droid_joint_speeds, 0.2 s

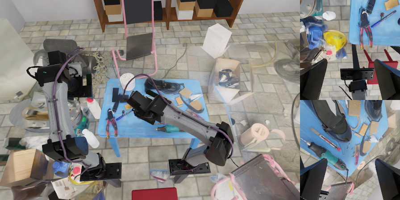R joints 53 77 72 -60 35 -12, 243 -77 208, 67 -7 -74, 62 -51 60, 86. L joints 11 86 109 -88 6 10, 275 273 294, 43 -3 -90, -2 -100 3, 87. Camera -181 -24 940, 54 -2 -84, -6 -100 -1

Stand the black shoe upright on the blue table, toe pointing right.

done
